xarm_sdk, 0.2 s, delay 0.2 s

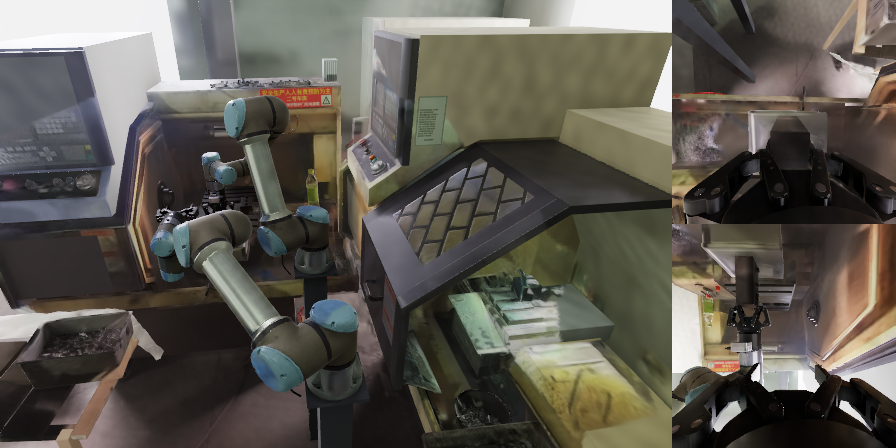R -508 499 514, 1 100 0, -100 1 0, 88. L -390 670 345, 0 -1 -100, -100 0 0, 52. Camera -108 -1063 1223, 13 88 -47, 99 -14 0
right.set_servo_cartesian([-508.1, 499.2, 514.3, 118.6, 89.9, -151.7])
right.set_gripper_position(850)
left.set_servo_cartesian([-389.8, 669.8, 344.9, -179.8, -0.5, -90.2])
left.set_gripper_position(509)

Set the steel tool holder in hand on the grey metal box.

right.set_servo_cartesian([-507.9, 499.0, 514.3, 94.3, 89.9, -176.0])
left.set_servo_cartesian([-390.7, 670.4, 341.4, -179.9, -0.3, -90.2])
left.set_gripper_position(121)
